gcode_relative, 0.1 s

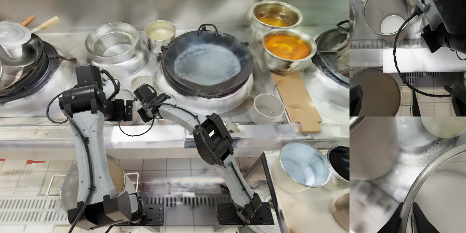R 426 187 89, 45 31 -84, 60 -80 3, 11. L 276 255 308, 47 0 -88, 0 -100 0, 98. Camera -111 40 859, 56 2 -83, -1 -100 -3

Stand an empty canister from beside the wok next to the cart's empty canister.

T1 G91 G1 X-0.3 Y-0.3 Z6.2 A0.0 B0.0 C0.0 S0.0
